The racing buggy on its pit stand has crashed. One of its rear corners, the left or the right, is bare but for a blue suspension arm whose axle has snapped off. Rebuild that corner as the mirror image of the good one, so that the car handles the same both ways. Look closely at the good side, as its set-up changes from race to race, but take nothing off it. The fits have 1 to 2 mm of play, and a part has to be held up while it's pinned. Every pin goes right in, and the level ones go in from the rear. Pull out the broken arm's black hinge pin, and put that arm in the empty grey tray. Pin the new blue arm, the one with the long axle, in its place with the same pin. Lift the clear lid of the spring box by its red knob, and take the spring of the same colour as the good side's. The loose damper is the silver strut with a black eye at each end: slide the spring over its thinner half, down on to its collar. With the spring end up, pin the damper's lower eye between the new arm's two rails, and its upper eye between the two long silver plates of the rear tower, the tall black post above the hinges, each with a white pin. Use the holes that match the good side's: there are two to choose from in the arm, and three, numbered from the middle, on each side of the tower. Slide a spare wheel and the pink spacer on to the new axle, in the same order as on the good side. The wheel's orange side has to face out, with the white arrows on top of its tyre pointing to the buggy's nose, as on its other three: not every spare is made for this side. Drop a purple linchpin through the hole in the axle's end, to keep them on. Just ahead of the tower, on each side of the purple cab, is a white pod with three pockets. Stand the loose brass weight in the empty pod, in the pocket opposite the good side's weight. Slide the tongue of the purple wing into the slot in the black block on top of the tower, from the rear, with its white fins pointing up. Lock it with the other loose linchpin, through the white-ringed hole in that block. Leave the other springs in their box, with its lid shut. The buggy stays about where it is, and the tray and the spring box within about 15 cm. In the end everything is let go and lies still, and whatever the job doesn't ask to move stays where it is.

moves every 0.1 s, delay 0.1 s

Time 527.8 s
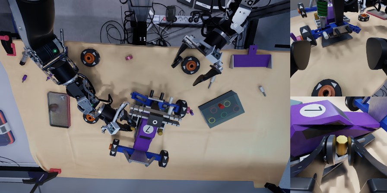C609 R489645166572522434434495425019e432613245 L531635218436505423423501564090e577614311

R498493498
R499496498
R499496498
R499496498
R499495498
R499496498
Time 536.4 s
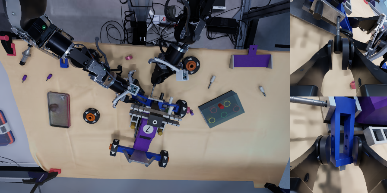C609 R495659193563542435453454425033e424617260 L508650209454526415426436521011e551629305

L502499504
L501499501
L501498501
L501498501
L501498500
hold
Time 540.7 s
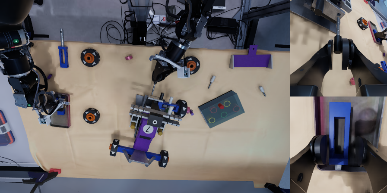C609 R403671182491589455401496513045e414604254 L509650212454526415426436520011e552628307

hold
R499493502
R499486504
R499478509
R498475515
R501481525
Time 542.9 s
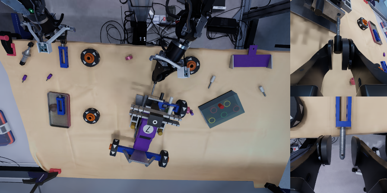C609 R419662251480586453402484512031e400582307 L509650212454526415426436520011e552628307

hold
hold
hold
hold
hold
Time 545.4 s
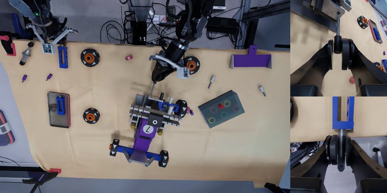C609 R419669249481586453402485512012e405590310 L508650212453527416425437521011e552628307

R529478470489483499490e502506498
R539475460487476497490e501509492
R548476454487471494490
R552477452487466493490
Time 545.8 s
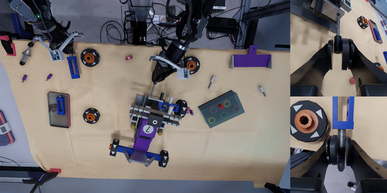C609 R431662238499580440402488487012e404591307 L508650211453527416425437521011e552628306

R555483453488464492490
R552488453488465493490
R553494452488466494490
R556498451488468494490
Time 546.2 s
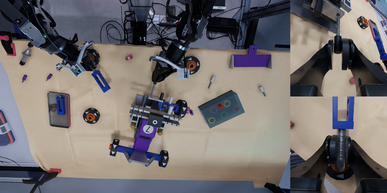C609 R452658224539571441420495440012e405599294 L508650211453527416425437521011e552628306

R551501454488474495490
R547502459489478496490
R537502469492484498490
R530501476494489498490
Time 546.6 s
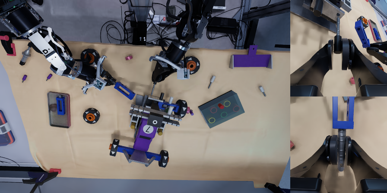C609 R469662210562562452446489417012e412611277 L508650211453527416425437521011e552628306

R522499484496494499490
R516498490e504500484
R509497495e499496490
R503497498
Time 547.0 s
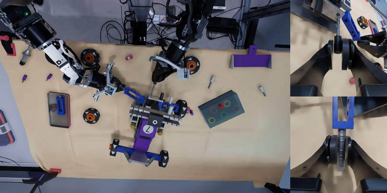C609 R477663205566560455453486413012e417614270 L508650211453527416425437521011e552628306

R499497498
R499498499
R499498499
R499498499
R500498499
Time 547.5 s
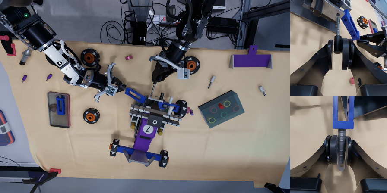C609 R478662204566560455453486413012e417614269 L508650211453527416425437521011e552628306

R500499499
hold
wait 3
R502500499499500499490
R504500499498500498490
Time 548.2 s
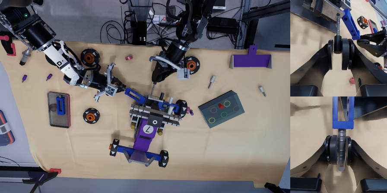C609 R478662204566559454453486413012e416614269 L508650211453527416425437521011e552628306

R506501500
R508501502
R508501503
R508500503500498500490e498497494
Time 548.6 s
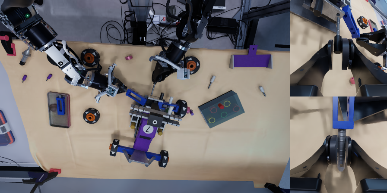C609 R479661203567557453452485414012e417614268 L508650211453527416425437521011e552628306

R506501499500495500490e498494487
R503500494500492500490
R503499492500491500490
R503499491500491500490
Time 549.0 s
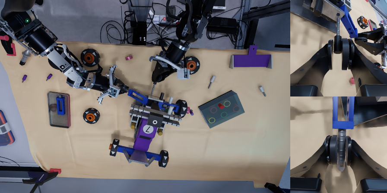C609 R480662203569557456456485411012e417613265 L508650211453527416425437521011e552628306

R504499492500492500490
R504499492499493500490e500489478
R503500495499496500490e498490484
R500500498
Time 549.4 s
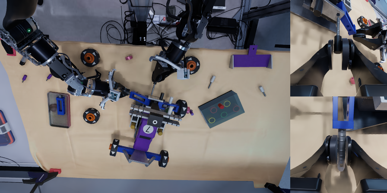C609 R482662200574557464467485407012e418611258 L508650211453527416425437521011e552628306

hold
hold
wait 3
R503499498
R505499496
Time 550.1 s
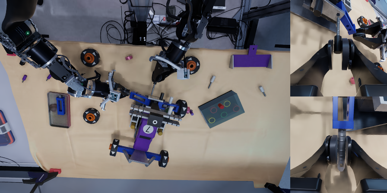C609 R482662199574557465468485407012e417610257 L508650211453527416425437521011e552628306

R504499497
R504499499
hold
Re499497497
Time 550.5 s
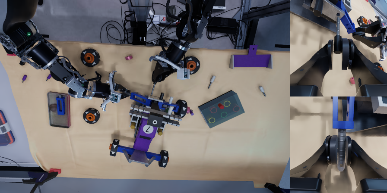C609 R482661199574557465468485406012e418610256 L508650211453527416425437521011e552628306

R502500500
R503499501e500499499
R502499501
hold
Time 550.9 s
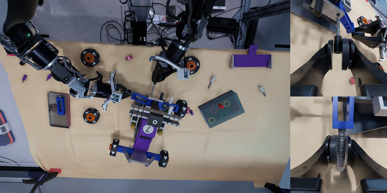C609 R483661199575557465468485406012e418609255 L508650211453527416425437521011e552628306

hold
hold
hold
hold
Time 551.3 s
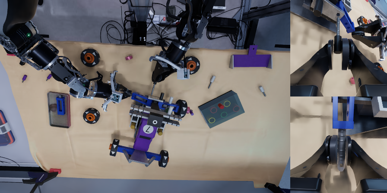C609 R484661199575557465468484407012e418609255 L508650211453527416425437521011e552628306

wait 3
R499500499
R497501499
R498501499
Re498496496
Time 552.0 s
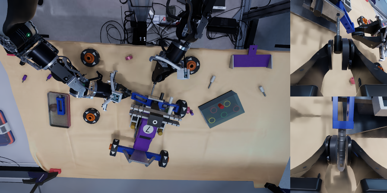C609 R483661199574557465468485407012e418609255 L508650211453527416425437521011e552628306

Re498496496
hold
hold
hold
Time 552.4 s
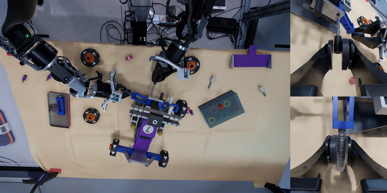C609 R483662199574557465468485406012e417608255 L508650211453527416425437521011e552628306

L499501497
L497502495501500501490
L498501496
L499501498
hold
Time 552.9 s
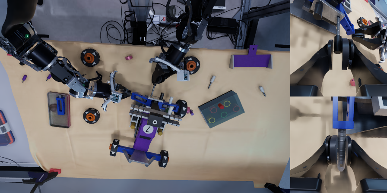C609 R483661199574557465468485407012e417608254 L508650210453527416426437521011e552629305

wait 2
L499502500
L499501498
L498500496
L498500493
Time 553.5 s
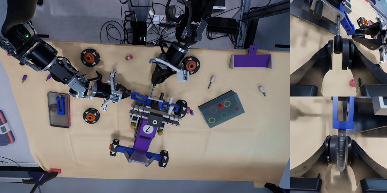C609 R483661199574557465468485406012e417608254 L508650209453528416426436521011e552629304

L497500492
L497500492
L498500493
L499500496
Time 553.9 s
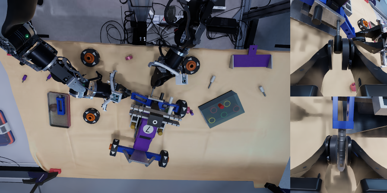C609 R483661199574557465468485406012e417608254 L507650207453527416426436521011e551630302

hold
hold
hold
L498500496
L498500492
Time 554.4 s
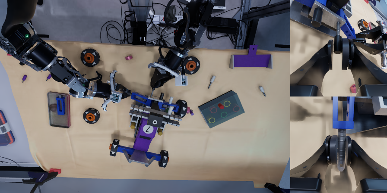C609 R483661199574557465468485406012e417608254 L507650206453527416426436521011e551630301

L497500489
L497500488
L497499487
L497499487499500499490
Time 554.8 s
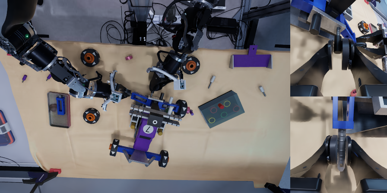C609 R483661199574557465468485406012e417608254 L506650202453527416426436521011e549632297

L497500488
L497500490
L498499494
L499499498e504500496
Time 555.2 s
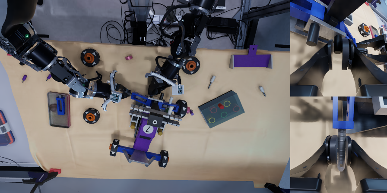C609 R483661199574557465468485406012e417608254 L505650198453527416426436521011e548633294

L500499498e505500496
L500500498
L500500498
L500499498
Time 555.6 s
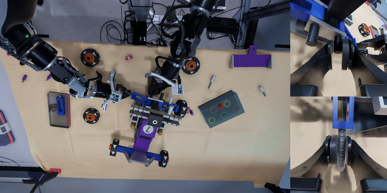C609 R483661199574557465468485406012e417608254 L505650198453527416425437521011e549633293

L500500498
L500500498
L500499498
L500499498
L500500498
L500499498
L500499498
R501503501500499498490 L500500498499500500514
R502505502500499495490 L500499498499500500512
R502506502500500495490 L500500498500500500509
R503506501500500495490
R502505501500500497519e501498496
